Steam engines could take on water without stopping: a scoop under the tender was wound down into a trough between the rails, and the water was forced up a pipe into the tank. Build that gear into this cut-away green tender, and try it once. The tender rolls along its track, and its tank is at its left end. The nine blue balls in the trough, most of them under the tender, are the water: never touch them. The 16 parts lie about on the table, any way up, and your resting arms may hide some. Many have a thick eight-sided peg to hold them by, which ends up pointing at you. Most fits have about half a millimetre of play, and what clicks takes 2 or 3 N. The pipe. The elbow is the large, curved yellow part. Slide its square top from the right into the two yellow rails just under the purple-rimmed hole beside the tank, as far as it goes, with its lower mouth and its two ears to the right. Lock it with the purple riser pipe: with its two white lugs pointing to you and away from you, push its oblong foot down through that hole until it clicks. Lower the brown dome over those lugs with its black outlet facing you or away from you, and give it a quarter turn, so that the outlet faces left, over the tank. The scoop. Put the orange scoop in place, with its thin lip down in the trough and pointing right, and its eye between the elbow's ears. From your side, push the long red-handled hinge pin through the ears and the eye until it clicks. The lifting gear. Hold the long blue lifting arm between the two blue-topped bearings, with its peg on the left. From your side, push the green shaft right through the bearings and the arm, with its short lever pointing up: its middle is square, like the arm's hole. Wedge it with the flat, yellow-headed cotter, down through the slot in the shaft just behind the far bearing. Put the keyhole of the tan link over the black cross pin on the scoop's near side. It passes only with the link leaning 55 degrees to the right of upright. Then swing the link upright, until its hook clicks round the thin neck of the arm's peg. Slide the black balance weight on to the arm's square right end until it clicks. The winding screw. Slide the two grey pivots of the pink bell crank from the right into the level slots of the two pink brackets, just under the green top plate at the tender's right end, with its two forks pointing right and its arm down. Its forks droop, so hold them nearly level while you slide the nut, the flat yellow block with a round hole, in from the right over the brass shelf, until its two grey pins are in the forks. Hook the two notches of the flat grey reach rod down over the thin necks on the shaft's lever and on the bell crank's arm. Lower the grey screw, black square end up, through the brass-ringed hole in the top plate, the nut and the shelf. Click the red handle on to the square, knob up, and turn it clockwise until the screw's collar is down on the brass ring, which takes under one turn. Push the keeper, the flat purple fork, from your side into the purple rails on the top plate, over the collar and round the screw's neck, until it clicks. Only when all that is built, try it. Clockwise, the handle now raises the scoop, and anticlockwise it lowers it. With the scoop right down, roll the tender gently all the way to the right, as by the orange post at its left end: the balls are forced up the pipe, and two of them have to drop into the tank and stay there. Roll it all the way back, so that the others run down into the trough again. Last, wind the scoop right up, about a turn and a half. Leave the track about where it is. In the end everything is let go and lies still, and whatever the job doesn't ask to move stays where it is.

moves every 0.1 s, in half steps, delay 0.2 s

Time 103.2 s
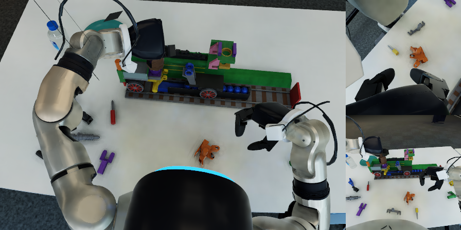C564 R548641303458586471444500583030e576639257 L492624358506581559599501488019e454597301

R500500500500500500505 L494500511
R500500500500500500505 L495496507
R500500500500500500505 L497496507
R500500500500500500505 L497496507
R500500500500500500505 L497496505
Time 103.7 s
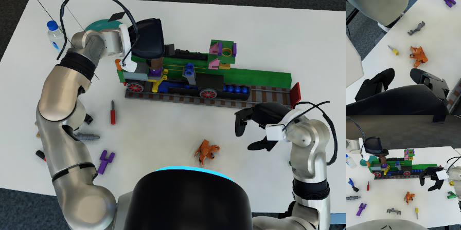C564 R548641303458586471444500583030e576639257 L492625360505580560599502489019e455598301

R500500500500500500505 L499496504
R500500500500500500505
R500500500500500500505
R500500500500500500505
R500500500500500500505
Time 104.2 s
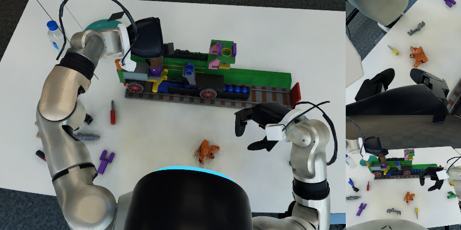C564 R548641303458586471444500583030e576639257 L491625360506580560599501490019e454598301

R500500500500500500505 L500500500502486498490
R500500500500500500505 L500500500502470498490
R500500500500500500505 L508494497501462496490
R500500500500500500505 L512488496503462493490
R500500500500500500505 L508488497503460495490
R500500500500500500505 L506488499503460495490
